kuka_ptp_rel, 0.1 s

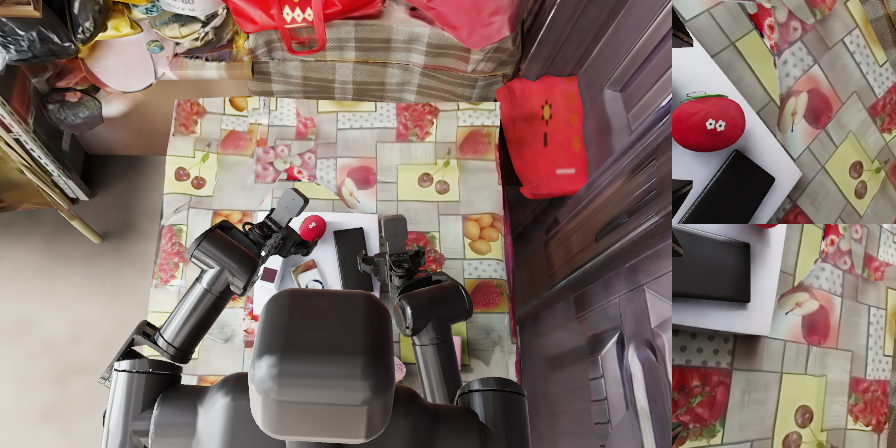R joints 13 -5 16 -123 -15 72 -16, 394 -119 120, 59 10 -80, 19 -98 2, 107. L joints -3 21 -26 -115 12 71 -11, 428 88 129, 47 -37 -80, -62 -79 0, 93. Camera 24 -21 1380, 32 2 -95, 7 -100 0

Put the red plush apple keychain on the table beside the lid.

R: PTP_REL {A1 -1.12, A2 0.00, A3 1.23, A4 1.89, A5 -5.30, A6 0.69, A7 -5.44}
L: PTP_REL {A1 -0.21, A2 0.19, A3 -0.47, A4 0.33, A5 0.03, A6 -0.64, A7 -0.25}
L: GRIP(92.7)
